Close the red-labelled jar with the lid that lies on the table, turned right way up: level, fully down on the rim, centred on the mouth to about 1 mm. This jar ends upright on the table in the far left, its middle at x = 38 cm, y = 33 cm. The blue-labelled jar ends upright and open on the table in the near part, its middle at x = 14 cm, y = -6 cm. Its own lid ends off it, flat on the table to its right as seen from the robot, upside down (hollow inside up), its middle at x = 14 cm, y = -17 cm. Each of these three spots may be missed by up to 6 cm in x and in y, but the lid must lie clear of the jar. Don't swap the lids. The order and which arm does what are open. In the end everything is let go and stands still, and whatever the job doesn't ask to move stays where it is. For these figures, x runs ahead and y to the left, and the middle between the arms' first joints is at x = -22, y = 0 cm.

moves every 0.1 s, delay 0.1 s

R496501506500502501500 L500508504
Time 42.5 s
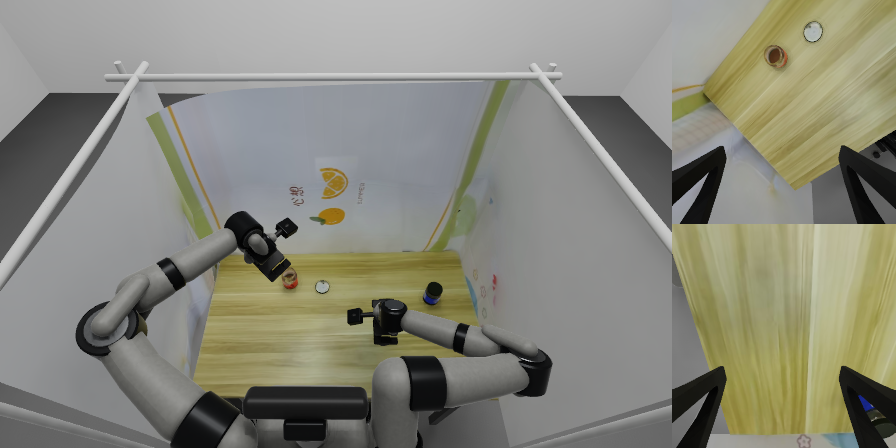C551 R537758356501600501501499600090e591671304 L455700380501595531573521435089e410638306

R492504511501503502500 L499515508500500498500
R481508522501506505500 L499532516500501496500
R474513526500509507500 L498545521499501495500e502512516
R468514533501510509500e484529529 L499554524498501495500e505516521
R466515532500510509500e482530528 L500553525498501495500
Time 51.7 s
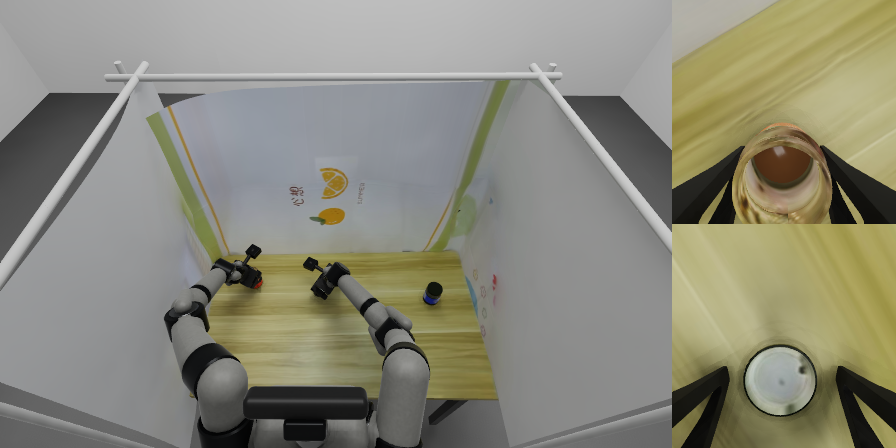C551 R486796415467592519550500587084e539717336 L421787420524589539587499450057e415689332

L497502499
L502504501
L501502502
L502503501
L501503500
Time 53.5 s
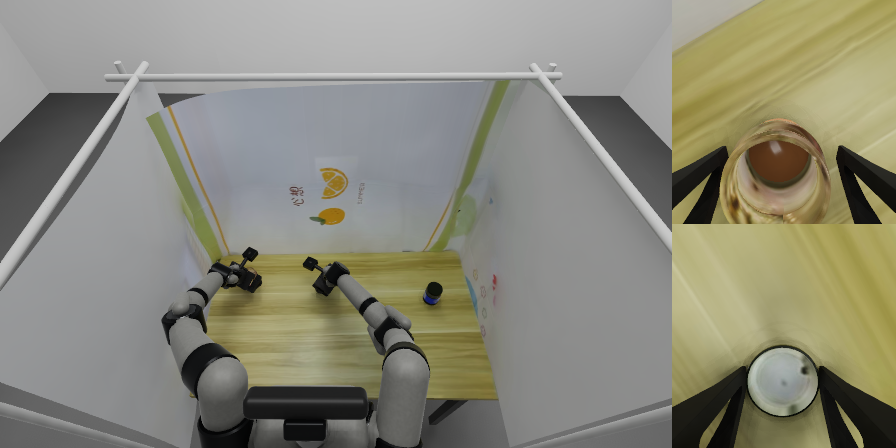C551 R486796416467593519550500587056e539717336 L420789419524588540587499451085e414690331

R502502499499500499494 L500497502
R502501499500500500504
R500496500 L499495501
R500493500 L499492501
R500484500 L500486501
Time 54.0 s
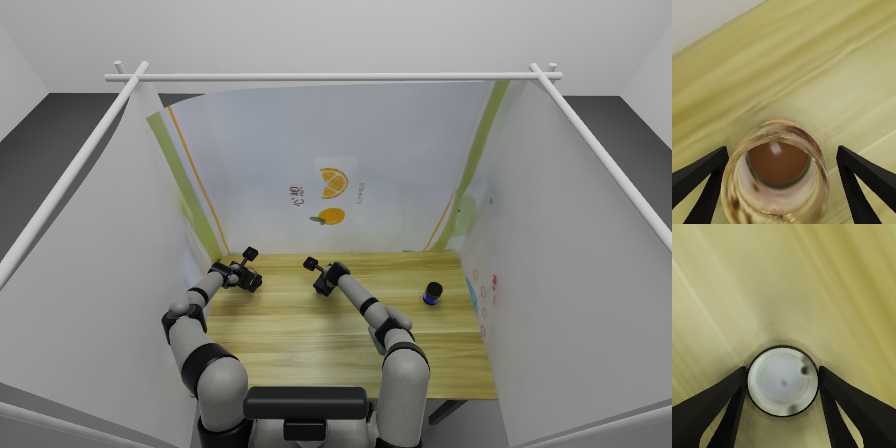C551 R487795415468593519550500587056e540717336 L420788419524588540587500450085e413690331

R500477500 L498482500
R501471502503500505500 L496478501
R502470501505500509500 L496475502
R507475497507501513500 L496473501
R511480493507501516500 L497471500
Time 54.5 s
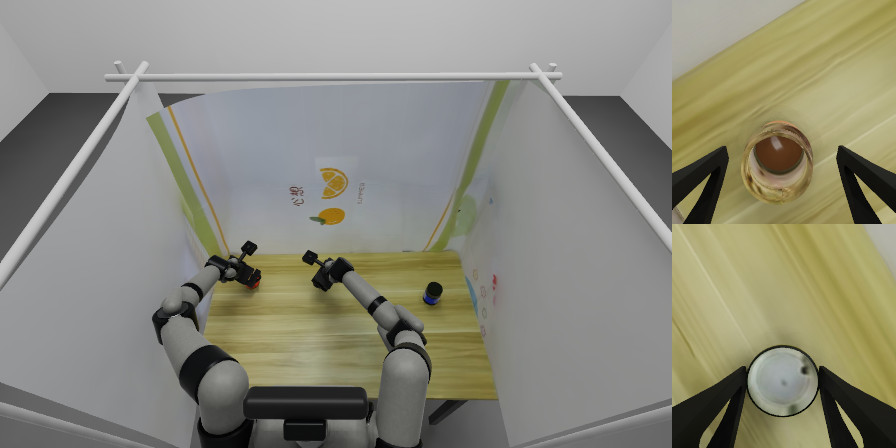C551 R485782415458588524549500587056e548717333 L420779419524588540586499450085e411684330

R511481491508501517500 L502467499498499497500
R510480492508501517500 L508464498496500493500
R506478492508501518500 L521465495492500485500
R507478492508501517500 L531468492488500478500
R507478492508501517500 L539471491486500474500
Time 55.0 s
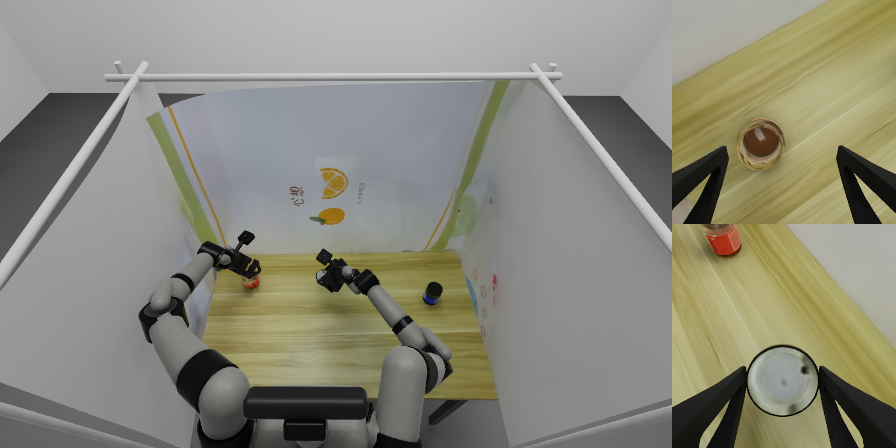C551 R488769412435566536549501587056e563726320 L425763417536588531585482450085e409675328

R506478492508501518500 L539473491485499474500
R506477492509501518500 L544474491485500473495
R506477491508500518500 L545473491485500472495
R506477492508500518500 L544473491485500472495
R505476492508500518500 L543474490485500472500
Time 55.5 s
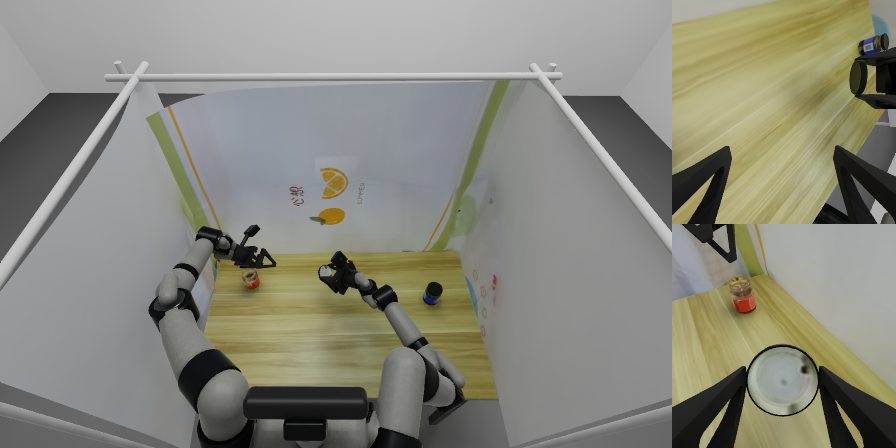C551 R490756408419536546550502587056e569732307 L445749410573568508565434463080e415674332

R504476491508500518500 L544475490484501473500
R504475491508500518500 L542476489484501473500
R505474492509500518500 L543477489484500473500
R504473492509500519500 L542477488484500473500
R503472492508501519500 L542481490486500477500
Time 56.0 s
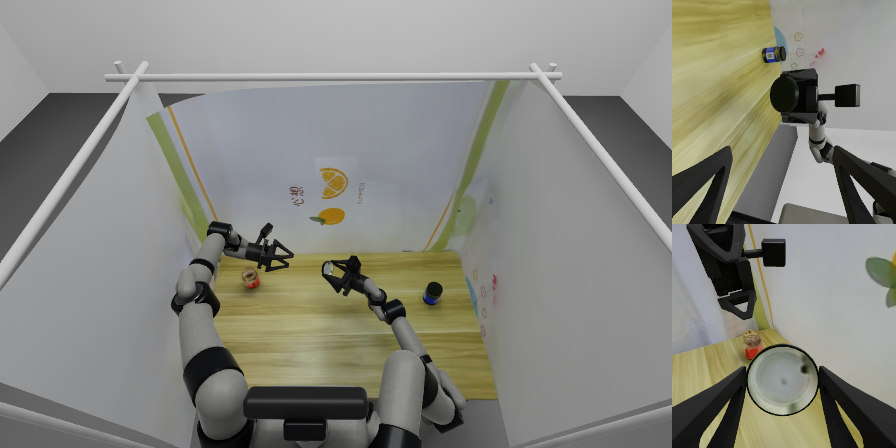C551 R493743404413502549549502587056e568739297 L466734405596526494525404487079e423678338

R504472493508501519500 L542484492488500480500
R505474494509500518500 L543489494492500487500
R505474495509500518500 L542495496496501493500e502510501
R505482497505501513500 L532500496e502507500
R504487497503501509500 L522499498
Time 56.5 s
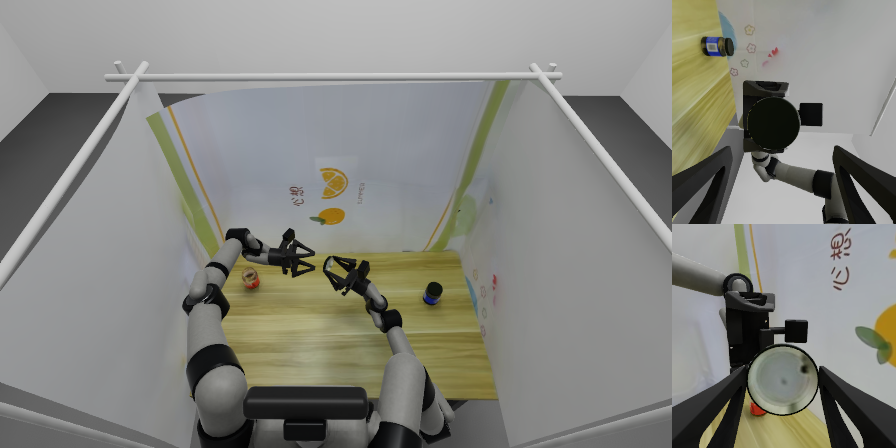C551 R494730400417469546547503588056e561744292 L486729401600502491503400502079e426683340

R503492499503501505500 L510501499
R502495500502501502500 L503499500
R502498501
R502499501
R502499501
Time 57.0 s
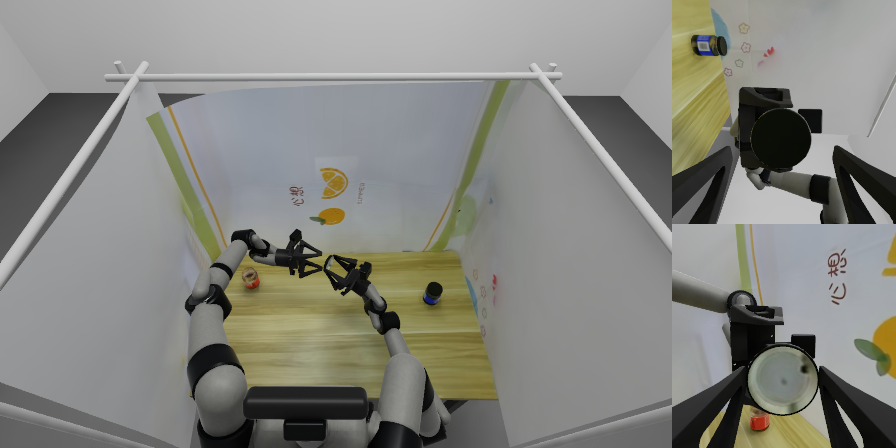C551 R495728400419463545548503588056e559746292 L490729400600501491501400503079e427684340

R502499501
hold
hold
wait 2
L503501500
L507501500
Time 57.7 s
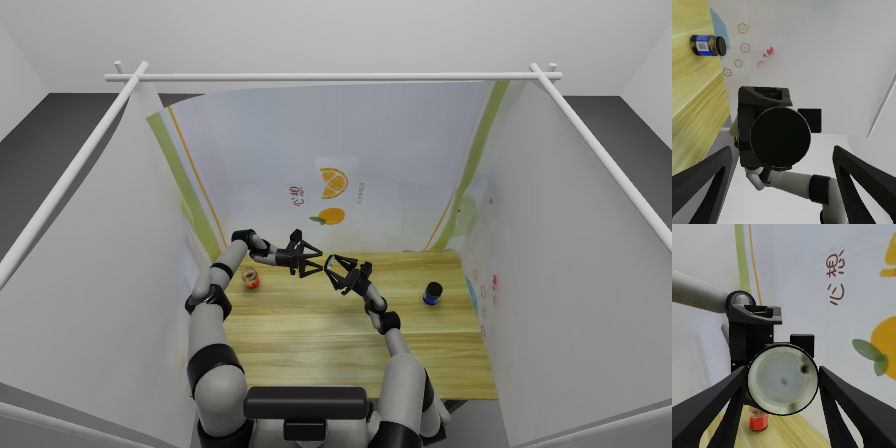C551 R495728400419463546548503588056e559746292 L490728400600501491501400503079e427684340

L513501499
L517501498
L516500497
L512500498500500499500
L505500500
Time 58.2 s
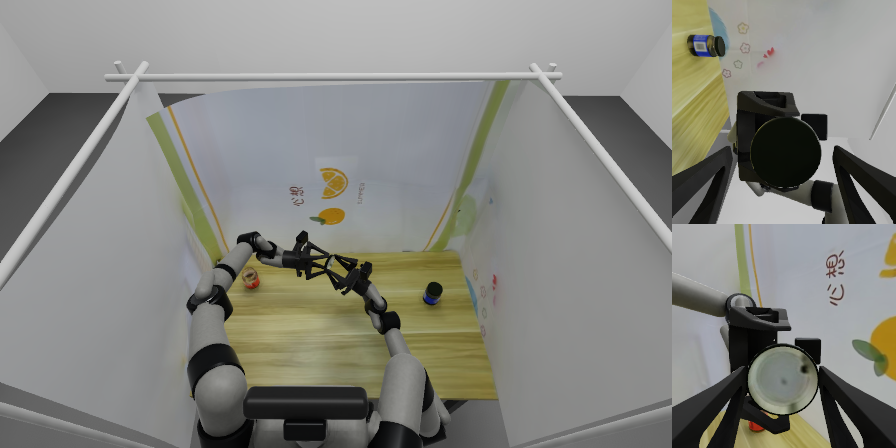C551 R495728400419463546548503588056e559746292 L496729399600501491501400503079e428685340

hold
L500500500500500500471
L500500500500500500471
L500500500500500500485
L500500500500500500495
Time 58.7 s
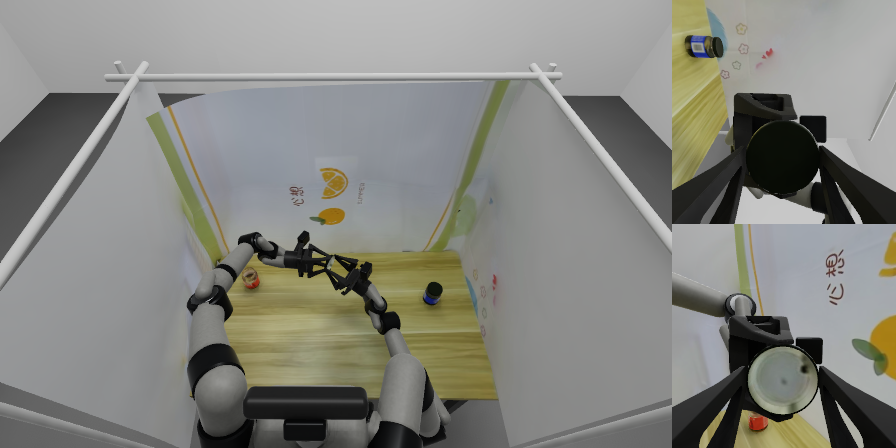C551 R495728400419463546548503587056e559746292 L497729399600500491501400503056e428685340

L500500500500500500495
L500500500500500500495
R500500500500500500522 L499500501500500500505
R501500499500500500522 L498500501
R507500496500500500515 L492501504
